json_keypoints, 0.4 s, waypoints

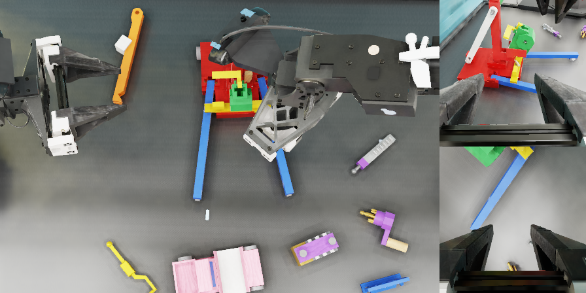R 77 -96 119, 4 -4 -100, 75 -66 6, 38. L 105 146 156, 23 -96 -17, -97 -24 2, 50. Camera -149 -10 780, 27 2 -96, 3 -100 -1
{"right": {"points": [71.6, -91.4, 238.5, 55.2, -77.3, 117.0, 98.4, -115.4, 120.5]}, "left": {"points": [77.0, 261.2, 175.8, 70.7, 137.8, 156.2, 138.8, 154.5, 154.9]}}

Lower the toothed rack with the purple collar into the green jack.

{"right": {"points": [48.9, -127.9, 211.2, 30.6, -134.4, 89.3, 86.0, -147.9, 95.2]}, "left": {"points": [77.2, 261.1, 175.9, 70.2, 137.7, 156.2, 139.3, 154.5, 154.9]}}
